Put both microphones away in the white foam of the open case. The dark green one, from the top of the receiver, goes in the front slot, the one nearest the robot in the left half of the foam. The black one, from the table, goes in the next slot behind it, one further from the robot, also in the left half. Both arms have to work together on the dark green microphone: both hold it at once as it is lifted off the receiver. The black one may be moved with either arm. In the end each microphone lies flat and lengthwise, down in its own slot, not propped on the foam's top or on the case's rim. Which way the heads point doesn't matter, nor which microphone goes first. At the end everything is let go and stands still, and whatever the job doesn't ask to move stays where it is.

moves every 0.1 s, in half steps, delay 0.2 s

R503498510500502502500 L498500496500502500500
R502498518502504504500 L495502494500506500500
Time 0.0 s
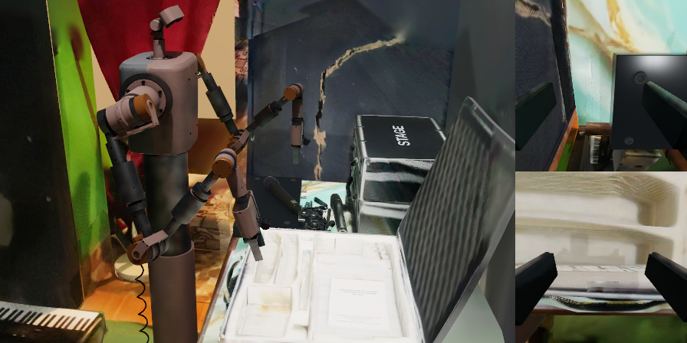C520 R503690612531595498492500400078e428682608 L542688815501600500489500401078e483668828

R509496547505512506500 L492500479498512502500
R514492573507518509500 L486498465498518502500
R523488602509522513500 L481498454498526502500
R526484618512528515500 L478498446498532502500
R529482628512528517500 L476498442498532502500
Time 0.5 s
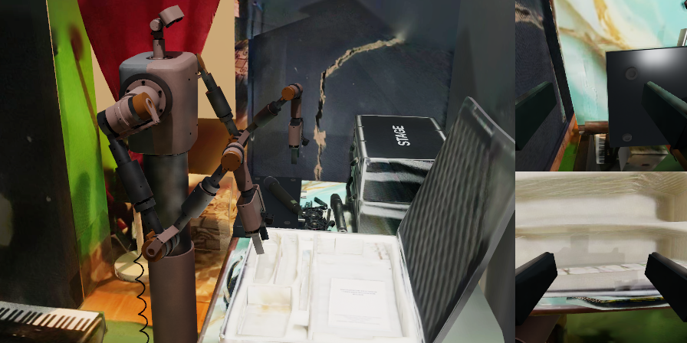C520 R505689623525597498480503402078e436681617 L540687810501600500479500402078e483669827

R530484630512528517500 L476498442498532502500
R528486630514528517500e555466585 L476498442496532502500
R525488628514526517500e548464573 L478498442496532502500
R527492626512526517500 L476500440498534502500
R527496626512528517500 L476500442498532502500
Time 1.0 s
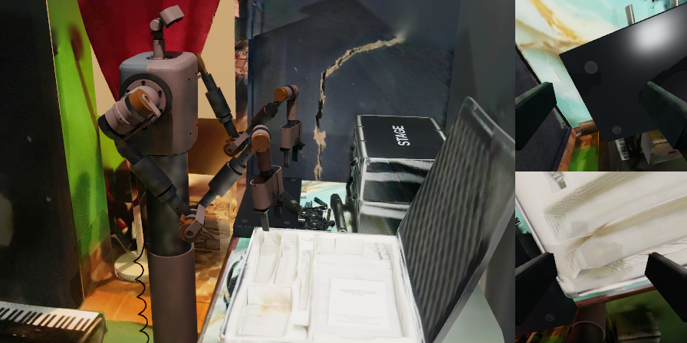C520 R513686655511599505452509413078e453674641 L535686795499600498452498412078e483669822

R526496630512528517500e530458571 L476502440498532502500
R526496630514528517500e542462532 L478502440498534502500e511492493
R527498626512526517500 L476502442498534502500e514490497
R527500622512526517500 L476502444498532502500
R527498622512526517500 L478502442498532504500
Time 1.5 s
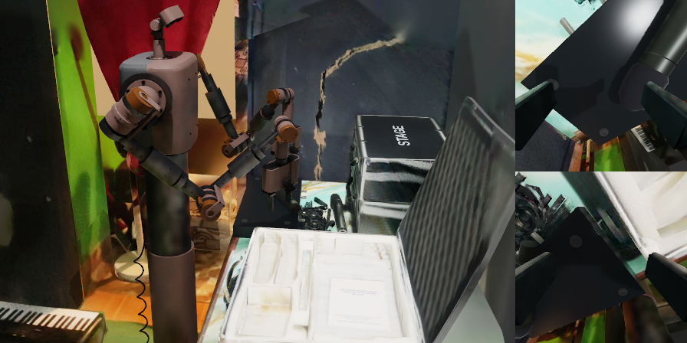C520 R520685687498599515427509432078e462664656 L528686779497600497429496430078e484668817

R527498620512526515500e565450485 L478502440498534504500
R525500610509524513500 L478502446498530502500
R524502600507522513500 L479502450498528502500e520486498
R520500580505518512500 L484502459498522502500e523484506
R515500563505514510500 L489500471500518502500
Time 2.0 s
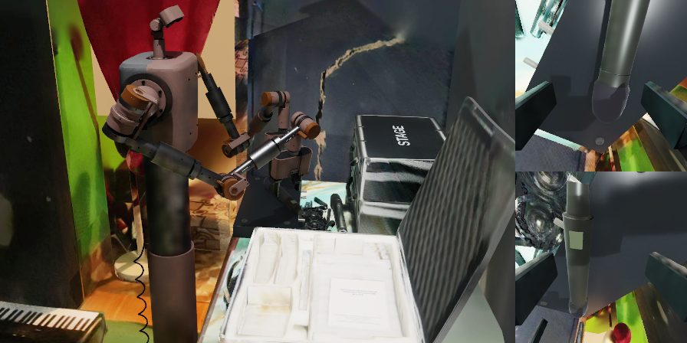C520 R527685718490596528411504455078e476652655 L522686764495600497412494453078e487667813

R508502535503508506500 L492502485500510502500
R504502516 L497502492500506500500
R501500506 Le509492513
Le509492513
hold
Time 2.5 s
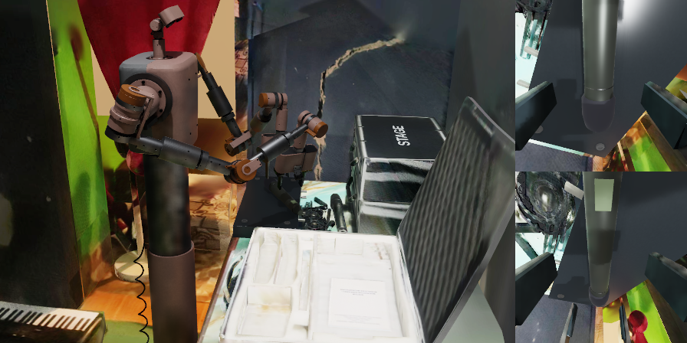C520 R530684730487594532407500463078e484644654 L520686758495600497407494463078e490664813

hold
hold
R498508502500502500479 L500508502500500502479
R496514504500502500479 L500514502500500502479
R495532511500502500493 L500528504500502500493
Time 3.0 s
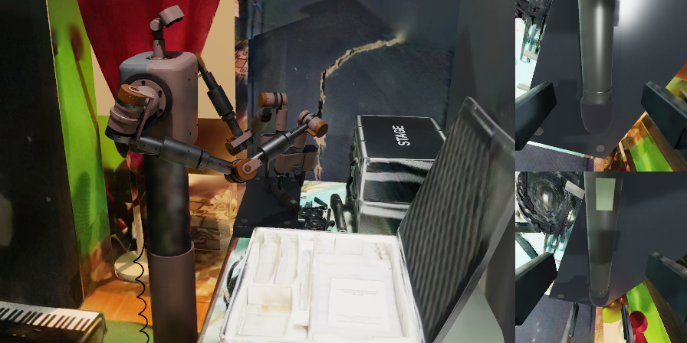C520 R530684730488594532407500464072e484643654 L520687758495600497407494464071e490664814

R494548517 L501542506e495506533
R490556519 L498550504e494506535
R490560519 L498554504
R491552515 L496548502
R493542511 L496538502
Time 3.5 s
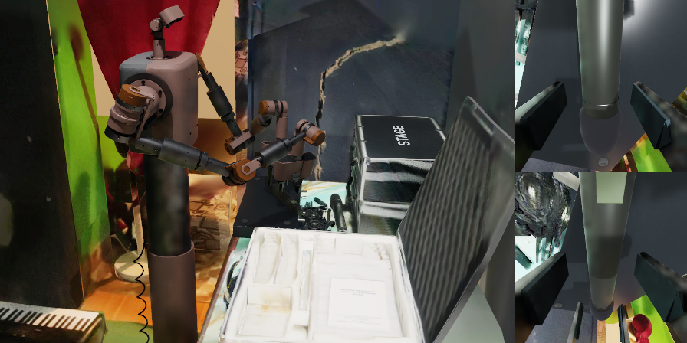C520 R529694734488594532406501465059e482646653 L521695758495600497407494465059e489665819

R497526506500500500461 L498524502500500502461
R498516502500500500461 L498514500500500502461
R498506502498500500480 L498506500500502500478
R500502502500500500481 L500502500500500500478
R500502500500502500481 L500502500500500500478
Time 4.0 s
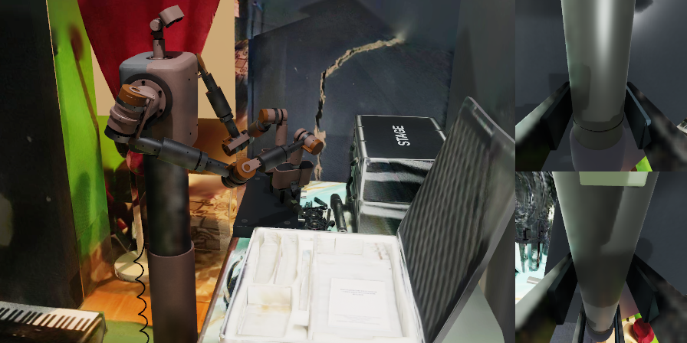C520 R528701736488594532406500465039e482646653 L520701759494600497407494464042e487667821

R500502500500502500481
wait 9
R500500498 L500500496
R502496496 L501496494
R505486489 L505486489
R508476483 L508478483
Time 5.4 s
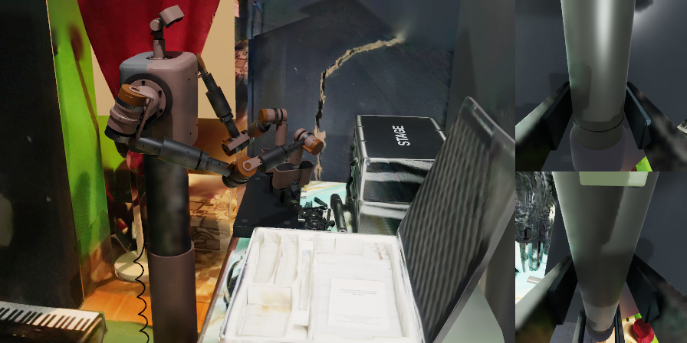C520 R528702736488594532406500465039e483646652 L520702759495600497407494465042e487667821

R512466477 L511466475
R513458472 L515458472
R515456472 L515456470e536468476
R515458474 L513458470e538464480
R514464476 L514464476
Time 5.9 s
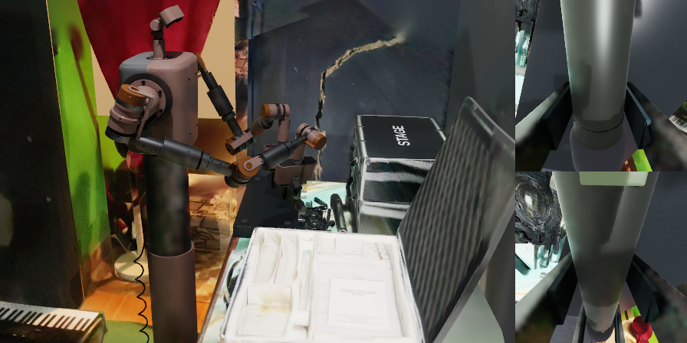C520 R530695731488594532406500465039e485644649 L522695754494600498407494465042e491663815

R510470481 L512470481
R505480489 L507482487500500500537
R503488494 L503490492500502500537
R502494498 L502490498500502500523e517482510
L500484502e520480516
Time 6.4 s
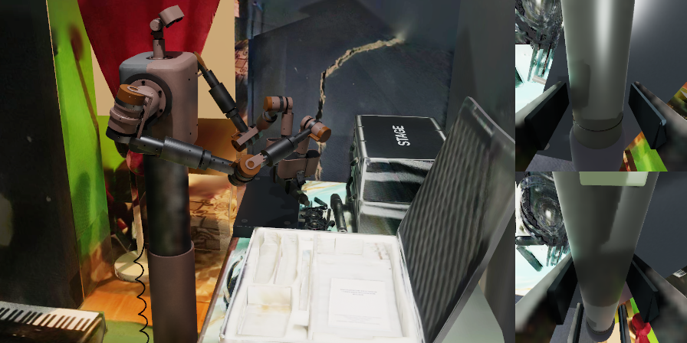C520 R532688726488594532406500466039e487642646 L525688749495600498407494465066e497657811

R497498490e492510501 L501468506
R494498481500502500490e489518493 L499454506
R487498449500508500490 L504454504
R480500420500510500490 L508458503500502498500
R472500388502514500490 L526474497501506492500e529466511
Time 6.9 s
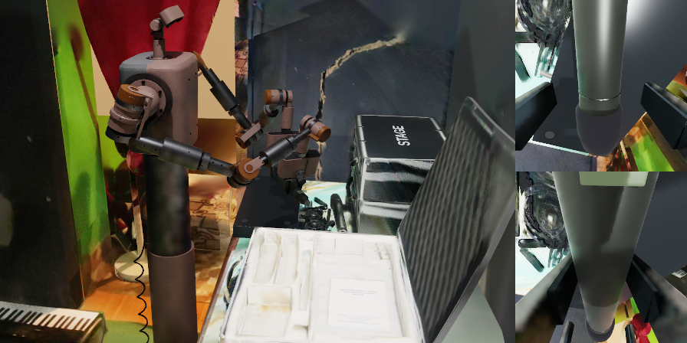C520 R532687723489594532406500467039e486645643 L525681749494600499406494466078e501653812

R466500371502516500490 L541490492501510486500e530464517
R465500359500516500490 L557498490504514481500
R467504357500518500490e441554412 L567500489504516479500
R465502359500518500490e433550418 L571504487504518477500
R465498361502520500490 L571508487504516477500
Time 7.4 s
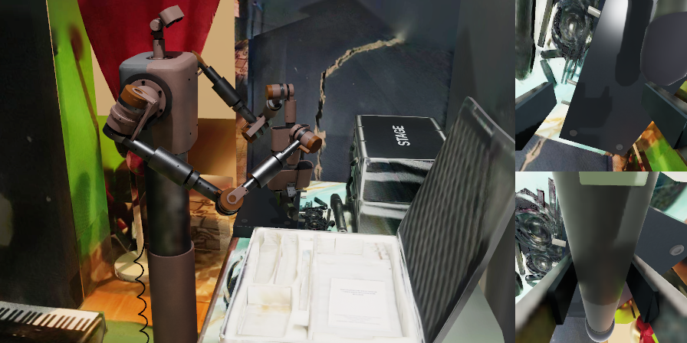C520 R524687692493594533402500480039e476657620 L534676747505600499403504474078e507646812

R461502357502520500490 L571522487504516477488
R465502357500518500490 L571536487504516477488e492512499
R463508359500518500490 L569550487504516477495e481528496
R463508357500518500490e418518424 L569562485504516477500
R468510369500518500490e421512438 L563562487504516479500
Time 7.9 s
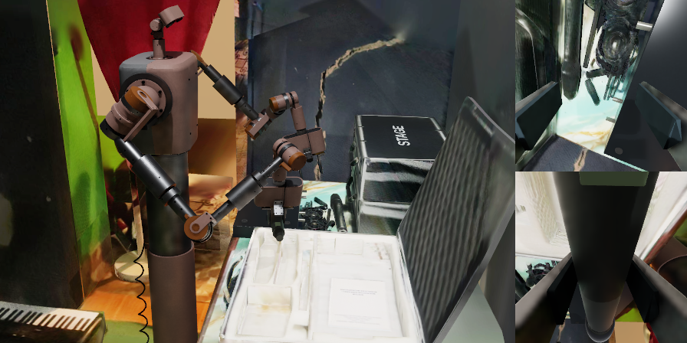C520 R515688657498594534400500496039e459666597 L554681743526596499404526491067e509643814

R469512377500518500490 L559562490504516481500e473536495
R474510400500514500490 L548552495503512486500e469542487
R480508420500510500490 L533546493501506490500
R489506451500506500490 L522528496501504494500
R493504475 L512516499e481520488
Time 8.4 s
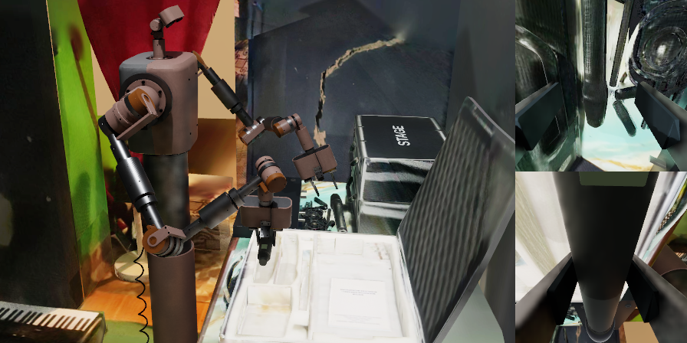C520 R507691627503594534400499510039e442667581 L568695740542591497409542505066e503651813

R497500492 L506506499e483520488
Re497506506 L498504498
hold
hold
hold
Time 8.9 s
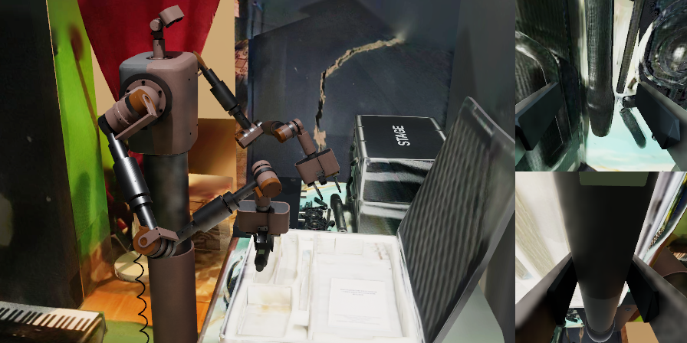C520 R505691621503594534401499512039e438667578 L571698739544590497410544507066e501653811

hold
R502502500 L504504496500500498477
L505508489500500498477
R504516502500502500490 L510520481500498500492
R506530503 L513530474e488508461
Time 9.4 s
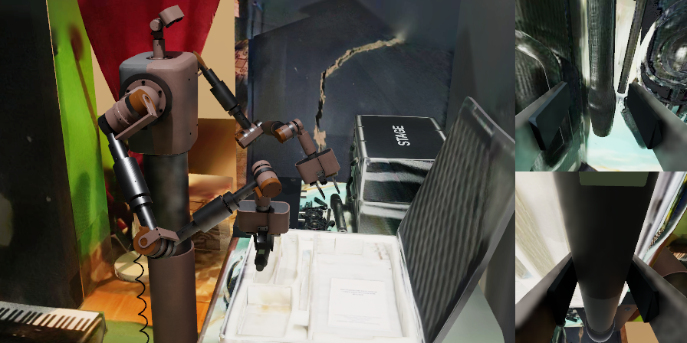C520 R506691621503594534401499512039e438667579 L571698739544590497411545506049e501654810

R504540502 L518538482e485510467
R500546500 L517542490
R500546500 L518542498
R498544500 L518540500
R498534500 L514530501
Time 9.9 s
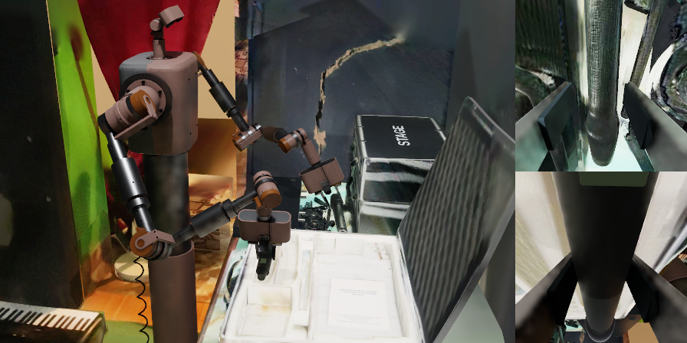C520 R507700622504594534401500513039e434669579 L575706734545589497411545506044e499655804

R498526500 L510524501
R500516500 L506514499500498500475
R500508500 L504508500500498500475
L502502500500500500483
L500502500500500500483
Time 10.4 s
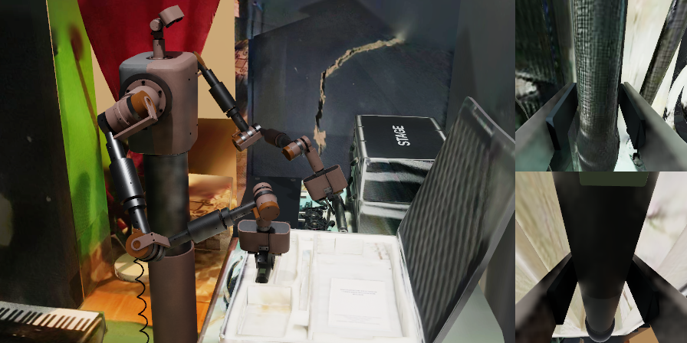C520 R506707621504594534401499513039e431670580 L578712735545589498411545505037e498655804

L500500500500500500483
hold
R500502500502502500514 L496494500
R500500500502502500505 L492486501
L482464500
R500498500 L474444501
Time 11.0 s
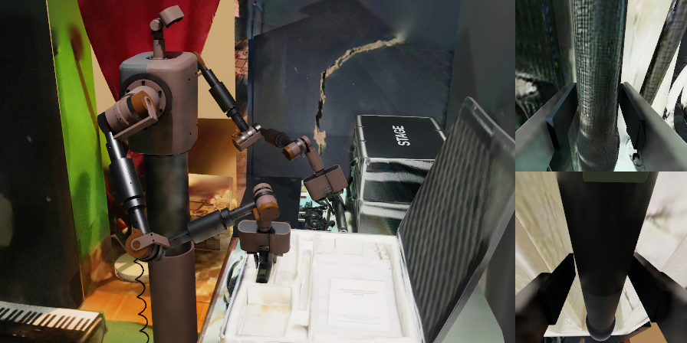C520 R507707622504594535401500513047e431670580 L578712735544590498410544505037e499655804

R500486500 L466428500
R500472500 L459416496
R500452500 L455424493
R500438500 L450434487
R505428508 L454456483500504500490
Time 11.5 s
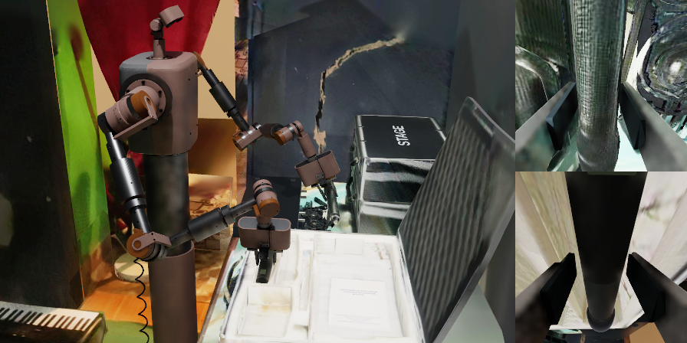C520 R507703622504594535401500513044e433670580 L569697735544590499410544505037e499655805

R510420517 L460474478
R521422544500498498520 L465488477498504500490e484514482
R531426569500498498520 L465496477e480516482
R540440594500498498505e593492579 L466500479500504500490
R546452610e590492593 L468498479
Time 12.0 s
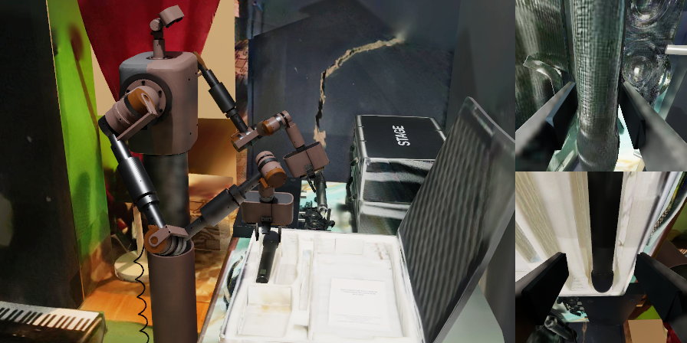C520 R509684628504594534401500514061e446666584 L558689731544590497410544507037e497656802

R549468622 L467498477500504498490
R549482622 L467500477
R547494620 L468500479
R547498620 L468498479500504500490
R545500620e542484596 L472498479
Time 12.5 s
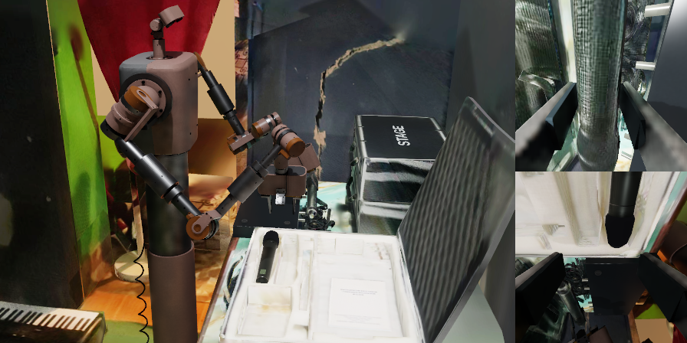C520 R521675656505594534401500513064e466663604 L550689726544590496411544509037e494658799

R545498622e539480601 L472498481498504500490e480514480
R542498614500500502500 L476498484e478514482
R539498607 L480498486
R531500583 L489500491
R525500566 L495498494
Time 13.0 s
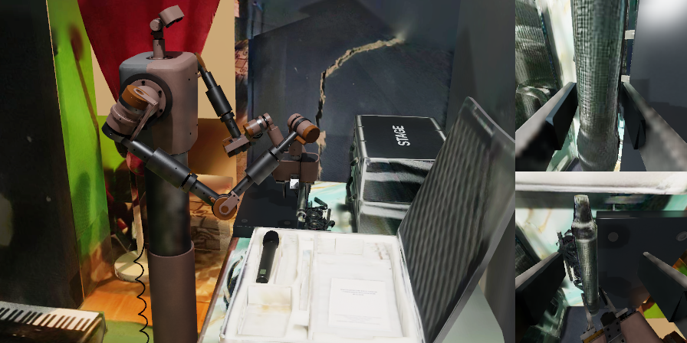C520 R533675685504594534401500513064e476658626 L543689721544590495411544512037e490661795

R516500539
R508500521
R503500510
hold
hold
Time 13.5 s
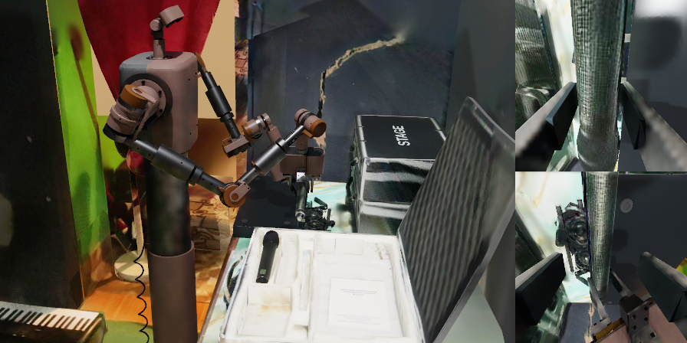C520 R538675697504594534401500512064e480653635 L542689721544590494411544512037e490661794

hold
R500508502500502500490
R500512504500500500490
R503526510
R503542514
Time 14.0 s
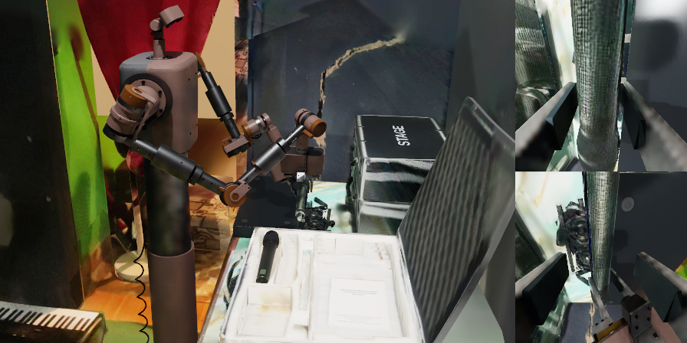C520 R538675698505594534401500513057e480653635 L542689720544590494411544512037e490661794

R502550516
R502552518
R502544516e493508493
R499534512e497506490
R498524504500498500465
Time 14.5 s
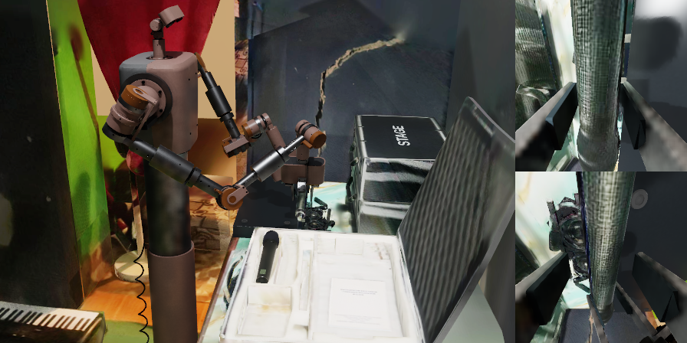C520 R539686702504594534401500513055e477656636 L542689720544590494411544512037e490661794

R500514502500498500465
R500506500500500500484
R500502500500500500485
R500502500500500500485
hold
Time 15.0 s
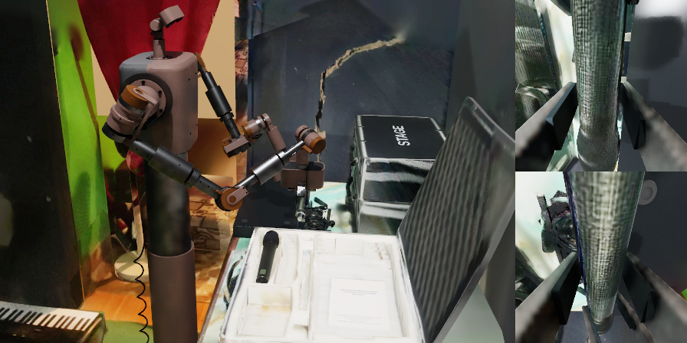C520 R539689703504594534401500512036e477657635 L542689721544590495411544512037e490661794

L500500500500500500529
L500500500500500500529
L500502500500500500515
hold
hold
hold
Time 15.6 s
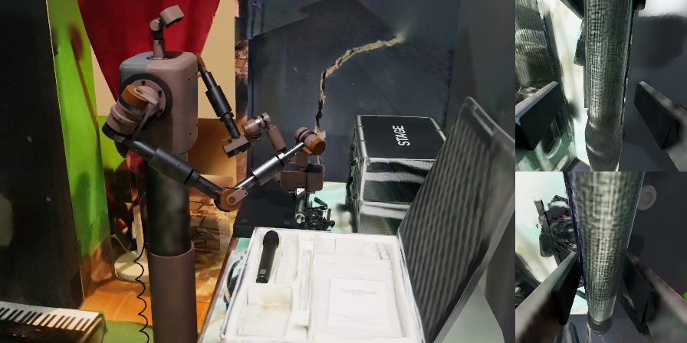C520 R539691703504594534401499512036e476658634 L542688720544590494411544512065e490661794

R499500490 L498496502
R496500480 L494490501
R491500451 L488478501
R486500425 L484466504
R485502393 L484460518
R481502375 L485462532
R480502365 L494474555
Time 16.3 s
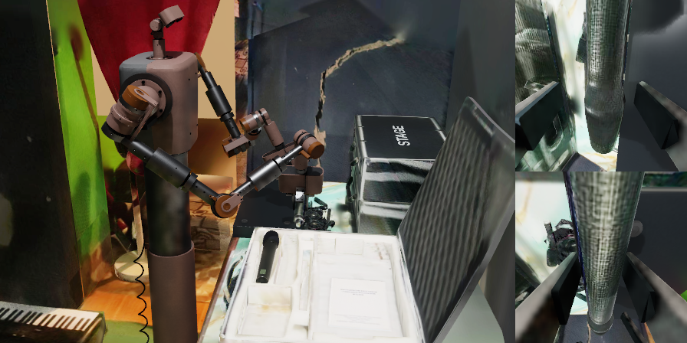C520 R537691691504594534401500512036e474660627 L540683721544590494411544511065e490660794

R478502368 L501486572
R476502366 L505494584
R476500366500504500490 L507500588
R478500368e457508434 L509502584
R478500368e457504438 L508502576
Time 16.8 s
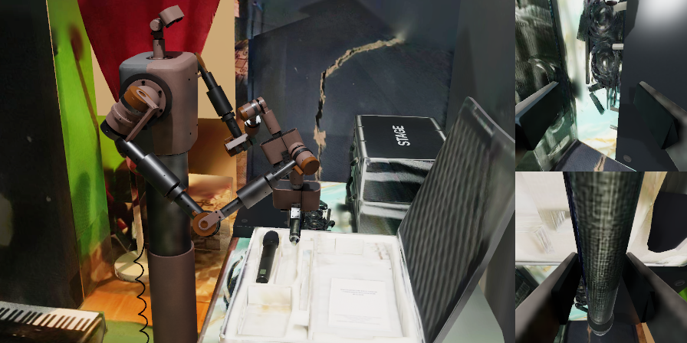C520 R531691658504594534401500512036e465664605 L539677737544589493411545512065e491662803

R479498375 L506502558
R480498383 L504500540e486514522
R482498405 L502500522e484512504
R486498425 L501502508
R491498455
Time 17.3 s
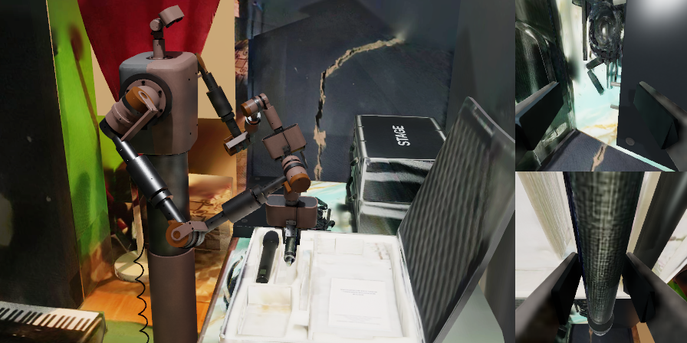C520 R526690627504594534401500513036e455664589 L540678753544589494411545512065e489665816

R496500476
R499500490
Re501504508
Re501504508
hold
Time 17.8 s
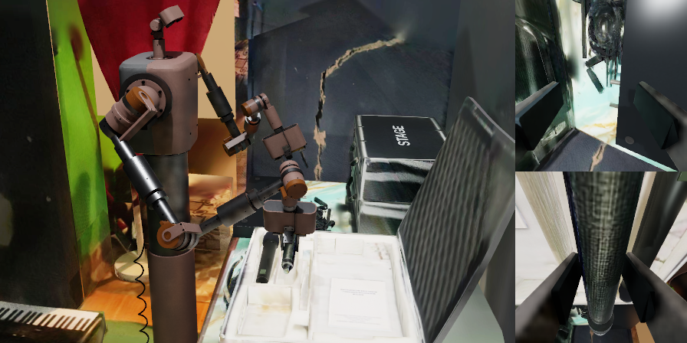C520 R524690618504594534401500513036e452663583 L540678753544590494411544511065e489666816

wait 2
R498502498
R498504496
R498518496
R500532496500500502490
R500546498
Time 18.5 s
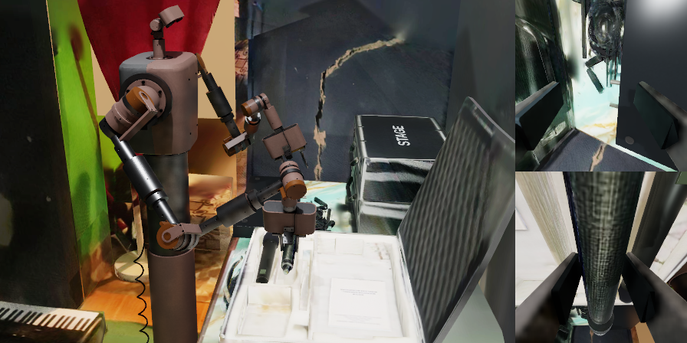C520 R524690618504594534401500513036e452664584 L540678753544590494411544511065e489666816

R498552498
R498550498
R498548500
R498538500
R498530500
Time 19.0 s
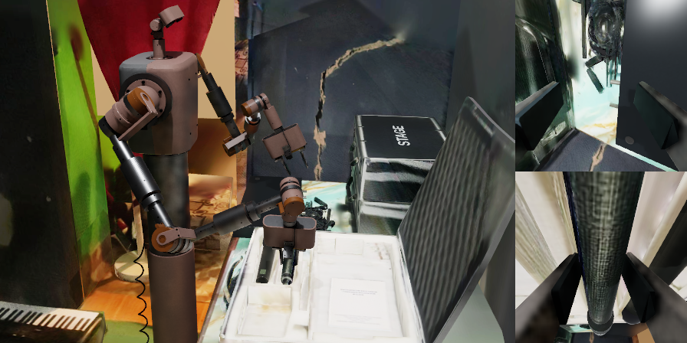C520 R524702617504594534401499513036e448666585 L540678753544590494411544511065e489666816

R500518500
R500508500
hold
hold
hold
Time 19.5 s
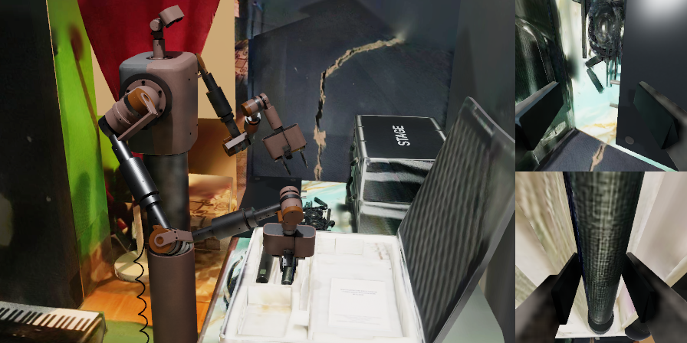C520 R524707617503594534401499513036e446668585 L540678753544590494411544511065e488666816

hold
R500502500498500500514
R500502500500500500505
hold
hold
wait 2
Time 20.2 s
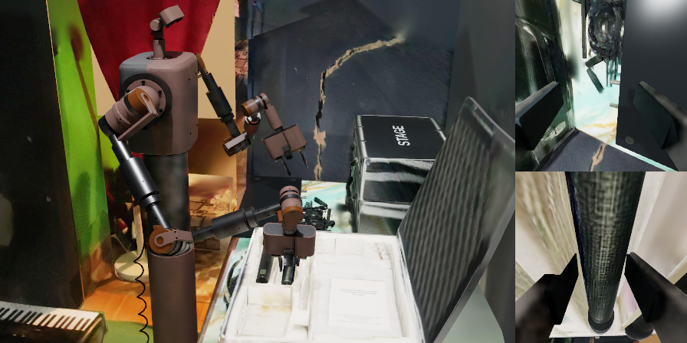C520 R524707618504594534401499513041e446668585 L540678753544590494411544511065e488666816

hold
R500494500
R500488500
R500470500
R500452500
R501438494
R501430486
R498434466500500498525
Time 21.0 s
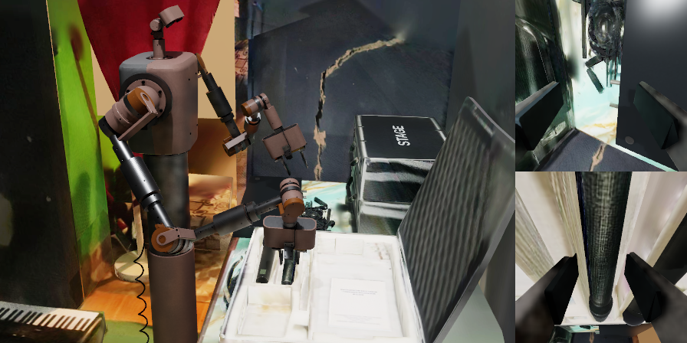C520 R524700618504594535401499513041e448666584 L540678753544590494411544511065e488666816

R497444450500500498525
R496464444498500500508
R496478442
R498490458
R497496474e498498496
